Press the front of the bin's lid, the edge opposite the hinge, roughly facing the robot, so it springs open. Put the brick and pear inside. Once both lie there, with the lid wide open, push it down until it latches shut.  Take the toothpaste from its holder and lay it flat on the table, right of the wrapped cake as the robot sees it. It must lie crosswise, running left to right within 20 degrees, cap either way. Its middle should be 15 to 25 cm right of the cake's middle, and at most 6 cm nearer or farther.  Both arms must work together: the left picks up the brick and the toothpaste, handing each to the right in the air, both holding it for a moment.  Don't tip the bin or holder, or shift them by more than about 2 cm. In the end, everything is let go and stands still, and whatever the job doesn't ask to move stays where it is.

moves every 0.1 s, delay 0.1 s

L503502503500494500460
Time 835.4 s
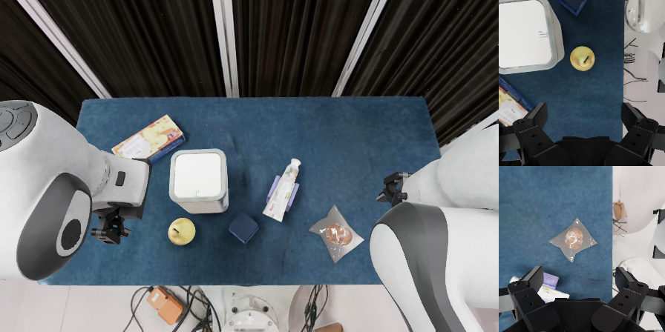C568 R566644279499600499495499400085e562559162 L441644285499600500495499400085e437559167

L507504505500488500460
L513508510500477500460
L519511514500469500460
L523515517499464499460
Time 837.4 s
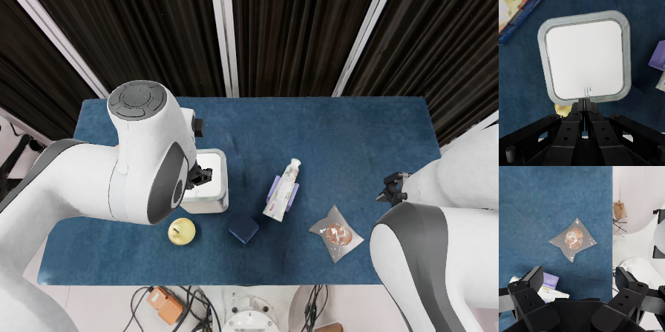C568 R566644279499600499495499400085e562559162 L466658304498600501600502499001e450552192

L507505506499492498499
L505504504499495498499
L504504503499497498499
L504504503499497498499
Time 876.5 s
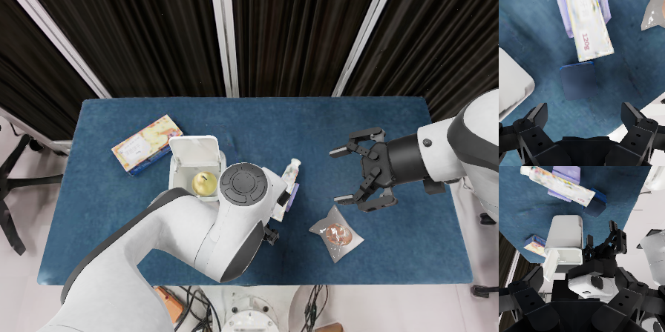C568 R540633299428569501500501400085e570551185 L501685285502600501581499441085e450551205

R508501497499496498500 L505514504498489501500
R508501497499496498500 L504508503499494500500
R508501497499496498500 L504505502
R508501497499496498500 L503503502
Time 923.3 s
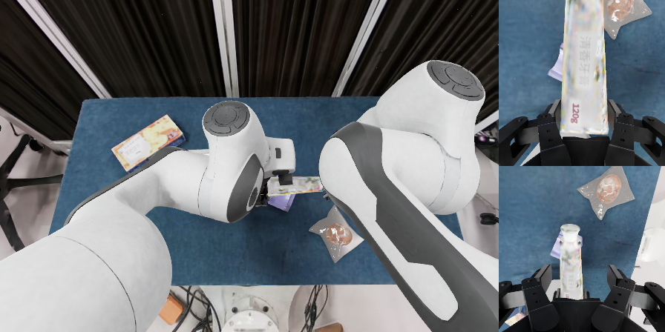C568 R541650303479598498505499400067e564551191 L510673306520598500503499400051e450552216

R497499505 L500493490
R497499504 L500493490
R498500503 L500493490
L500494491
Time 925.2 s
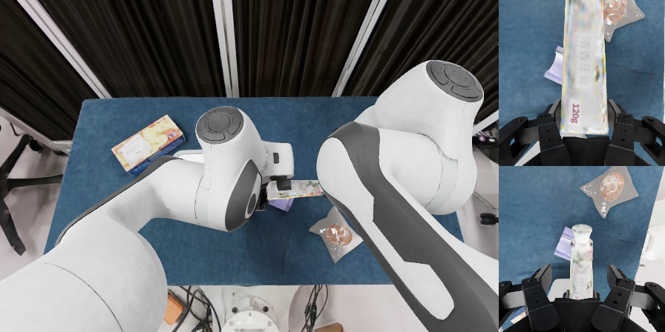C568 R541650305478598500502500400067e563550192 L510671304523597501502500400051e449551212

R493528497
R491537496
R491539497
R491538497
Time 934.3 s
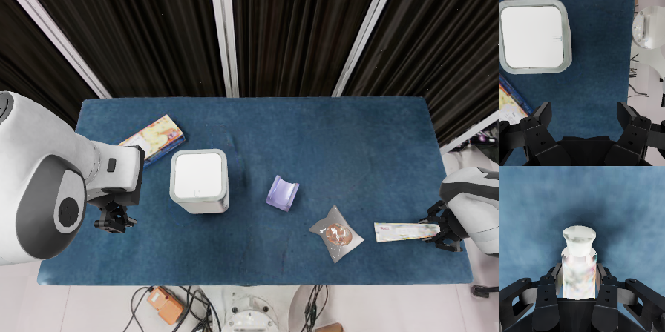C568 R626713287478597499503500400039e584563236 L442645289509600500503500400076e445557172

R498497499500500501528
R498497499500500501528
R498497499500500501521
R498498499500500501508
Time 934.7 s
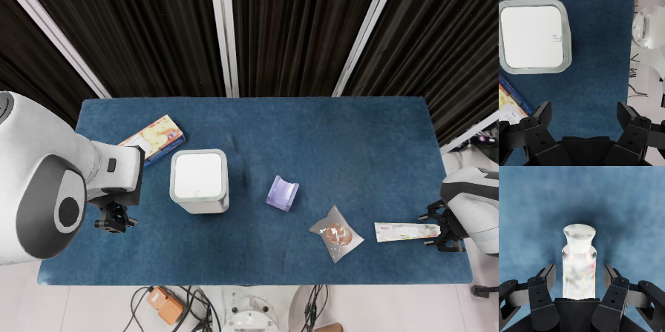C568 R626713287478597499503500400062e584563236 L442645289509600500503500400076e445557172

R498498499
R498498499
R498498499
R498498499
R498498499
R498498499
R499498499
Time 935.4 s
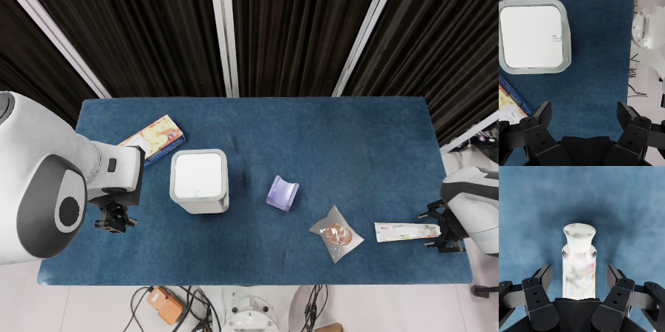C568 R626713286477597499503500400066e584563236 L442646289509600500503500400076e445557172

R500497500
R500497500
R503487500
R505477500
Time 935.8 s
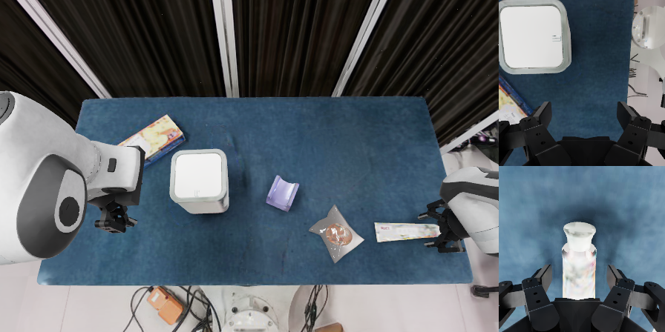C568 R625712287477597499503500400066e583562235 L442646289509600500502500400076e445557172

R510458499
R514443497
R517425496499500496500
R518414496499501495500
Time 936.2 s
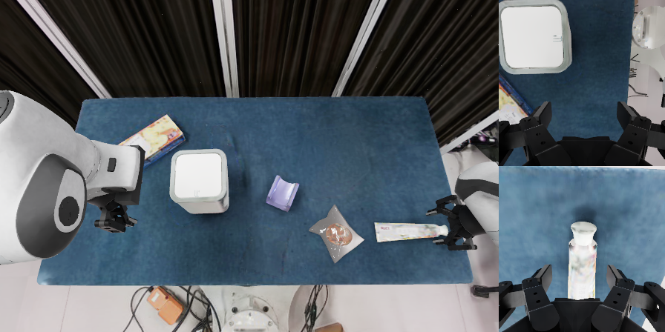C568 R629700287475597500504501400066e581558227 L442645290509600500502500400076e445557172

R515417496499501494500
R512425496499501494500
R509445495498501495500
R507462495497501495500
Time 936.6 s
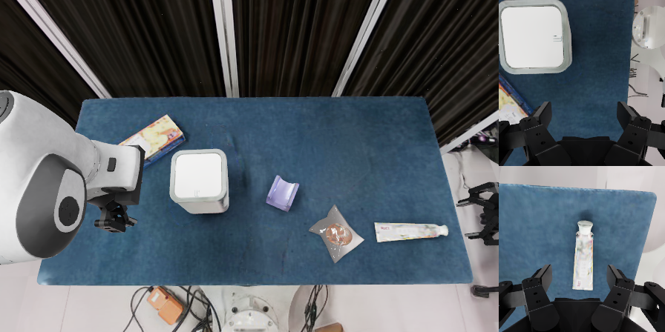C568 R633675288479598503504504400066e577553212 L442645290509600500502500400076e445557172

R506482495496501496500
R505495495495502496500
R505503494495502497500
R505504494495502497500
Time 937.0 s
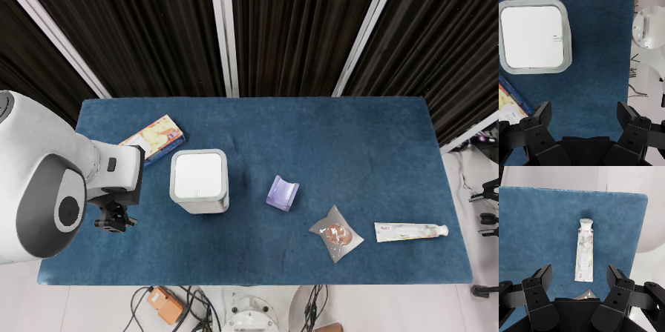C568 R633670288479598503504504400066e576552207 L442645290509600500502500400076e445557172

R505504495496501497500
R505504495496501497500
R505504495496501497500
R505504495496501497500
R505504495496501497500
R505504495496501497500
R504504496496501497500
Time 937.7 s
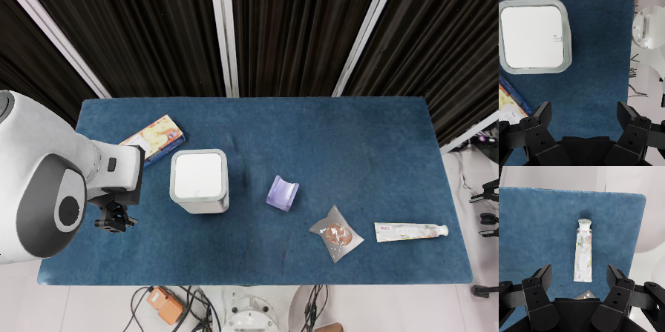C568 R634670287480598502504503400066e576552207 L442645290509600500502500400076e445557172

R503504498497501498500
R501503500
R500503501
R500503501
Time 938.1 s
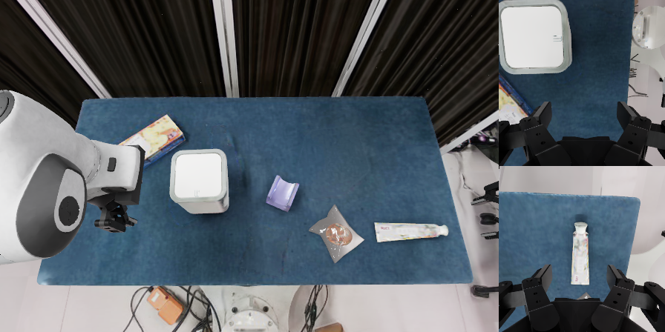C568 R635670286481598500503501400066e576552207 L442645290509600500502500400076e445557172

R500503501
R500503501
R500503502
R500503501
R500503501
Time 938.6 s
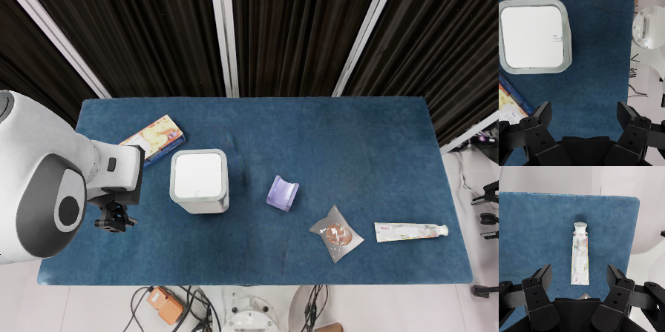C568 R634670287482598499503500400066e576552207 L442645290509600500503500400076e445557172

R501502501
R501502501
R502501501
R502501501
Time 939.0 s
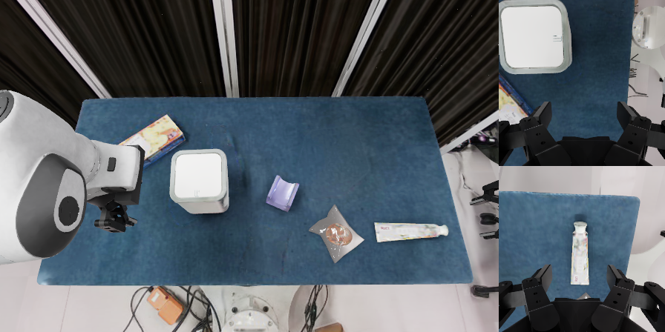C568 R634670287482598499503500400066e576552207 L442645290509600500503500400076e445557172

R502501501
R501501501
R501501501
R501501501
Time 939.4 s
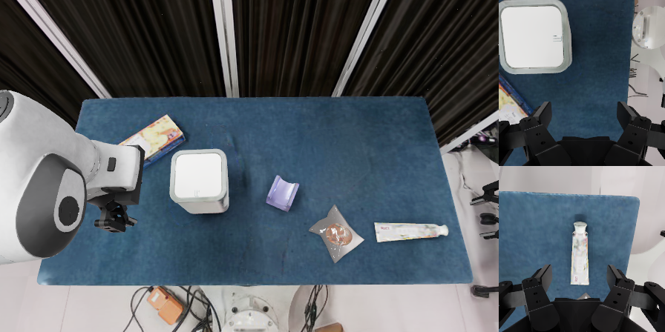C568 R634670286482598499503500400066e576552207 L442645290509600500503500400076e445557172

R501501501
R501501501
R501501501
R501501501
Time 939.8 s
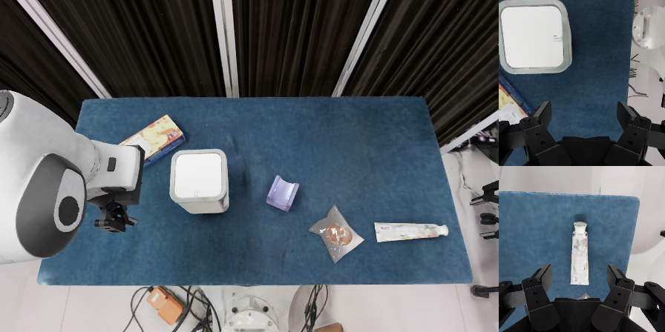C568 R634671286482598499503500400066e576552207 L442645290509600500503500400076e445557172

R502501501
R502500501
R502500501
R502499502
R502499502
R502499502
R501499502
done
